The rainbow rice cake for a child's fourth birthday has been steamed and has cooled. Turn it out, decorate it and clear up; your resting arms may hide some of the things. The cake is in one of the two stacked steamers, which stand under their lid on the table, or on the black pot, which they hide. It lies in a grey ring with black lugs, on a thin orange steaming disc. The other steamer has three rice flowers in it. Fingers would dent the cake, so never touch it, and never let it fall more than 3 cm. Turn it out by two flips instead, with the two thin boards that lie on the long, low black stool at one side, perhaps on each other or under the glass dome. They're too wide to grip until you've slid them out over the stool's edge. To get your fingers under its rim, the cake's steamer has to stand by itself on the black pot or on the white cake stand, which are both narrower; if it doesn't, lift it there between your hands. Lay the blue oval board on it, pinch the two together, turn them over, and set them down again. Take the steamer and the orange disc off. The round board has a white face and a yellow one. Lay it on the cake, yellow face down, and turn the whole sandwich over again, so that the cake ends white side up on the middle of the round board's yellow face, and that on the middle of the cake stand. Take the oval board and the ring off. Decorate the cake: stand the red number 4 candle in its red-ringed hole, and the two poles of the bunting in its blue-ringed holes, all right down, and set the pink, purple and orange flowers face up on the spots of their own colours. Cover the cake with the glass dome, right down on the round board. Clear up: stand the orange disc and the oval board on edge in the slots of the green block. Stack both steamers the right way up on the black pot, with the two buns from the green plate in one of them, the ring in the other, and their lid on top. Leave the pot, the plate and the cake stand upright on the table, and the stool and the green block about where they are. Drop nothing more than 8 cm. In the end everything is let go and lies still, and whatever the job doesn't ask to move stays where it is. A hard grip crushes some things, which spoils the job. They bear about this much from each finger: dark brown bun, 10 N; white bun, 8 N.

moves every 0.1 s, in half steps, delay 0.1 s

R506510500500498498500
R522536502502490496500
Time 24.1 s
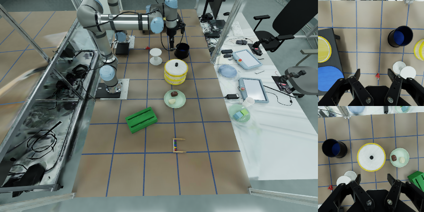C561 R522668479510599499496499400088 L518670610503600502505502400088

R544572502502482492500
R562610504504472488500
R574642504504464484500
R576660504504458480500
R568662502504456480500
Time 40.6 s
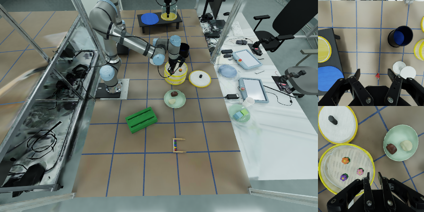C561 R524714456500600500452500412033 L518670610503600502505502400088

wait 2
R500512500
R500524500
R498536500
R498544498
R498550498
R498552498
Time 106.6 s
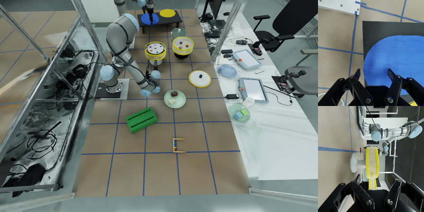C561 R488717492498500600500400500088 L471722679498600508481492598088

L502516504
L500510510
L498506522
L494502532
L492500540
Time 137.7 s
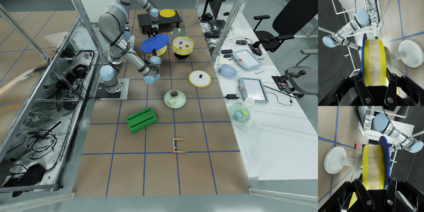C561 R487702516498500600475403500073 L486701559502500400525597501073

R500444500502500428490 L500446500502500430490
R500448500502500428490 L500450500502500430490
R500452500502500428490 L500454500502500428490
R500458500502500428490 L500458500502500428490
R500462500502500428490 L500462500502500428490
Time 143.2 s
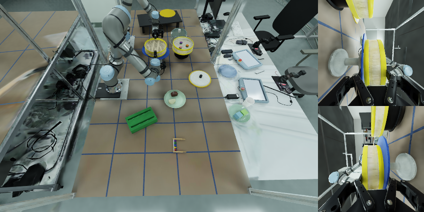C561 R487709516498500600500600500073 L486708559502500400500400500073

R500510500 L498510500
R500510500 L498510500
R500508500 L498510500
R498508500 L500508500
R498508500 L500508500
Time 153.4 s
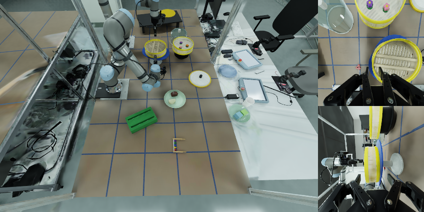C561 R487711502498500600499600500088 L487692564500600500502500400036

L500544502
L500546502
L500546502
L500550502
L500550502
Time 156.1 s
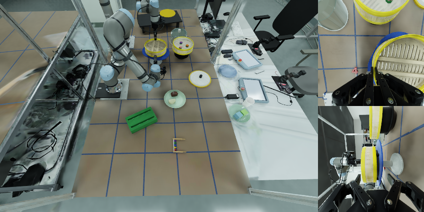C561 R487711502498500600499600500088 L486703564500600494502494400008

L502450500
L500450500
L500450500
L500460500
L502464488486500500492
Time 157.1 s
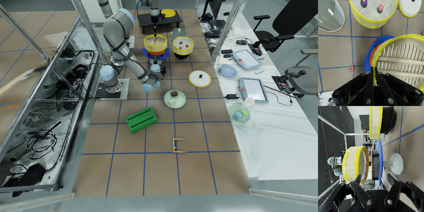C561 R487711502498500600499600500088 L487691561500598480502480402008

R500488500504500500460 L500476464460500498492
R500476500506500500460 L502478466462500498493
R502464500510500500460 L502478468464500500492
R502460500510500500490 L502480472466500500492
R502456500512500500460 L502480472466500500492
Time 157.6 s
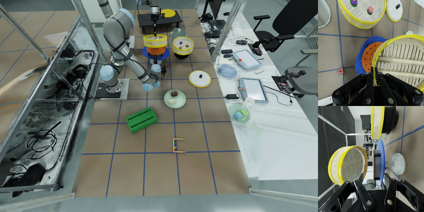C561 R487709502498498600500600502066 L487688556501592460502460408008

R500454498512500500475 L500480472466500500493
R500452498512500500485 L500480470466500498492
R500454498512500500486 L500480472468500498493
R500454500512500500500 L500480472468500498492
R500452500512500500500 L500480470466500498493
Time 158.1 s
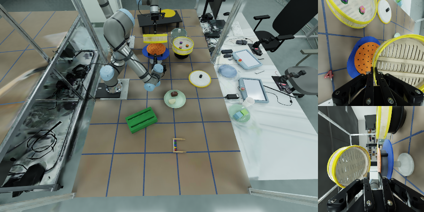C561 R487702502498492600500600508033 L487685551501583445502445417008

R500452502512500500500 L500478470466500500492
R500454502512500500500 L500480472468500500492
R500454506512500500500 L500480472466500500493
R500456508514500502500 L500478470466500500492
R500454512514500502500 L500478470464500498493
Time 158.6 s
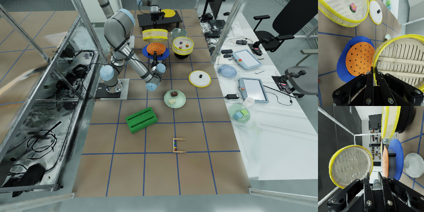C561 R487695503498486599500599514033 L487682547501573432501432427008

R500460510512500502500 L500480474468500500492
R500462514512500500500 L502480472468500500492
R500462518512500500500 L502480472466500500492
R500462522512500500500 L502480472466500500492
R502466522510500500500 L502482474468500500492
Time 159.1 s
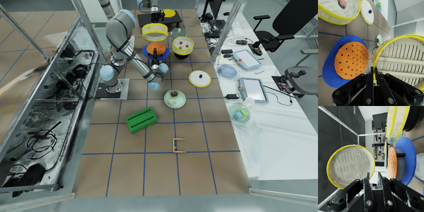C561 R487689505498479598500598521033 L487678542501560420501420440008

R502470522508500500500 L500482476470500500492
R502474522508500500500 L500484478472498500492
R502476522508500502500 L500486480474498500492
R500478522508500502500 L500488482476498500492
R500480522506500502500 L502488484478500500492
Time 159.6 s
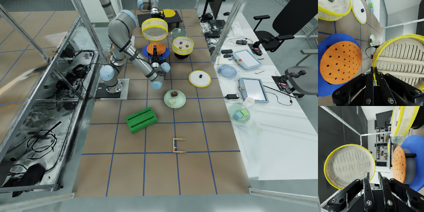C561 R487684508498474597500597526033 L487676539502547412501412453008

R500482520 L502490484480500500492
R502486516504500500500 L502490488484500500492
R502488514 L502492488486500500492
R502490512504500500500 L500492490488500500492
R502490512 L500494490488500500492
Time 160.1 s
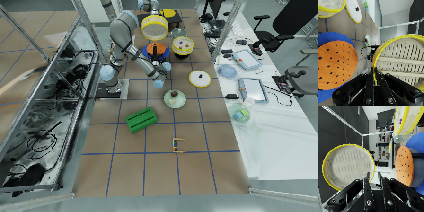C561 R487681511498472596500596528033 L487674536502538408501408462008

R502492512504500500500 L500494492488500500492
R500492512 L500494492488500500492
R500492510 L500496492490500500492
R500494510504500500500 L502496494490500500492
R502494508 L502496494492498500492
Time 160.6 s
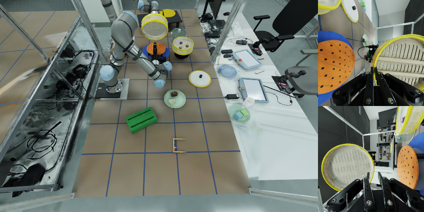C561 R487680513498470595500596530033 L487673535502533406501406467008

R502494508 L500496494492498500492
R502494506 L500498494494500500492
R500494506 L500498496494500500492
R500496506 L500498496494500500492
R500496506502500502500 L500498494494500500492
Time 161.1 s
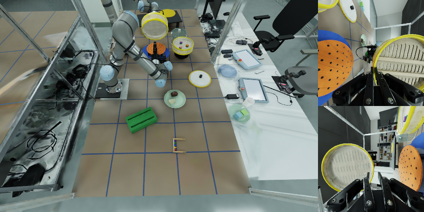C561 R487679514498469595500595531033 L487672534502529404500404471008

R502496506 L500496494494500500492
R502496506 L500496494494500500492
R502496506 L500496494494500500492
R502496506502500500500 L500498494494500500492
R502496506 L500498494494500500492
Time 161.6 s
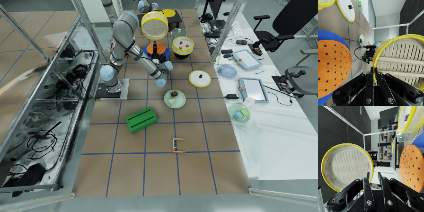C561 R487678515498468595499595532033 L487671533502527404500404473008

R502498504 L500500496
hold
hold
hold
hold
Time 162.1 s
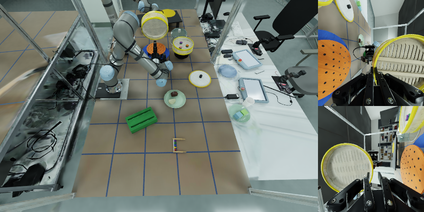C561 R487678515498468595500595532033 L487671533502525403500403475008

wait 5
R500494510
R500490520498498500500
R500488526496496500500
R502486530494496500500
R502486530494496500500
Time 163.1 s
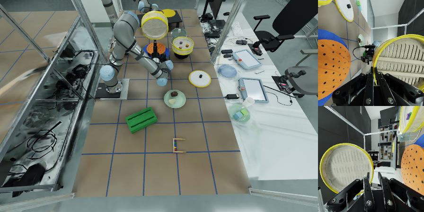C561 R487677517498468595499595532033 L487671533502524403500403476008

R502486530494496500500
R502488526494496500500
R500488524
R500490522
R500490520
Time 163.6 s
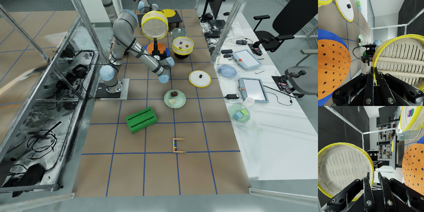C561 R488675521496471596498596529033 L487671533502524403500403476008

R498492520
R498494518
R498494516
R500496514
R500498514
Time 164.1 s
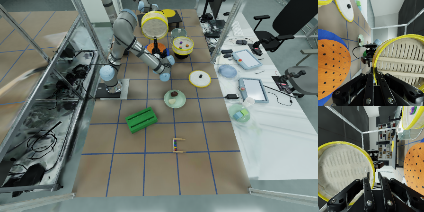C561 R488674524495471596498596529033 L487671533502524403500403476008

R500498512
R500498512
R500498510
R500498510
R500498508
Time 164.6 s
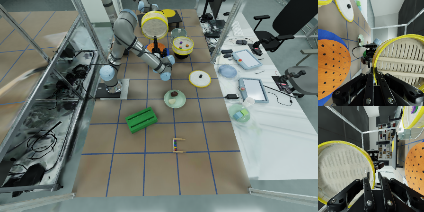C561 R487673526495471596498596529033 L487671533502524403500403476008

R500498508
R500498508
R500498508
R500498508
R500498508
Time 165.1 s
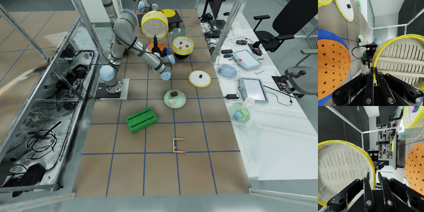C561 R487673527495471596498596529033 L487671533502524403500403476008

R500500508
R500500508
R500500506
R500500504
R500500502500502500467
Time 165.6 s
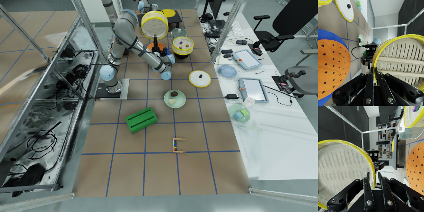C561 R487673528495471596498596529033 L487671533502524403500403476008

R502500502500502500467
R502500502500500500467
R500502500
R500502500500500500483
R500500500500500500492
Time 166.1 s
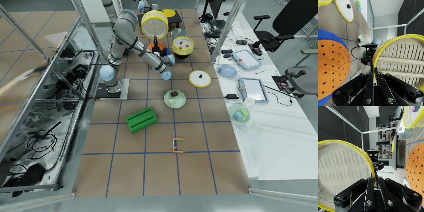C561 R488673528496472596498596528009 L487671533502524403500403476008

R500500500500500500492
R500498500500500500492
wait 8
L498500500500500500528
L498500500500500500528
L498500500500500500528
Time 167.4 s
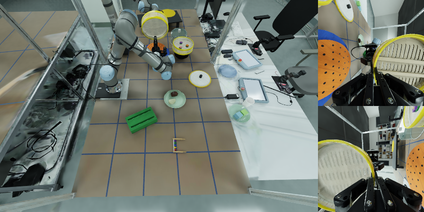C561 R488673528496472596498596528008 L487671533502524403500403476008

L498500500500500500528
L500500500500500500516
hold
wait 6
L500498512
L500494524
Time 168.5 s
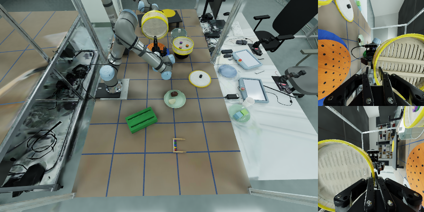C561 R488673528495472596498596528008 L487671533502524403500403476036

L500492534
L500488542
L498486546
L498484548
L498484546
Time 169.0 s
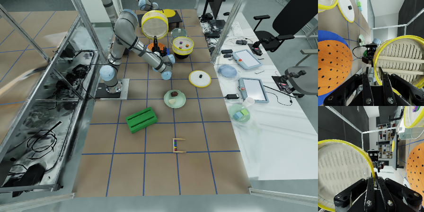C561 R488673528495472596498596528008 L487671538502525403500403475036

L498486542
L500464568
L505442596
L505446584
L502456564
